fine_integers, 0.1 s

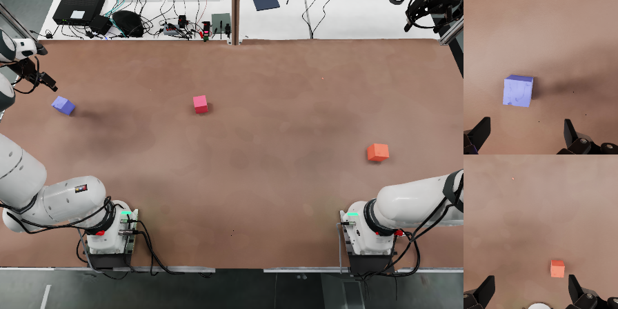R 526 -570 470, -10 2 -99, -5 -100 -2, 90. L 527 837 183, -3 1 -100, -30 -95 0, 90. Camera -110 24 1019, 36 1 -93, 0 -100 0
52635,-56954,47009,-31175,810,1583,8980,52726,83718,18347,-31024,4785,430,8980

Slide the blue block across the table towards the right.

52635,-56954,47010,-31175,810,1583,8980,53116,86001,11635,-30919,5741,114,8980
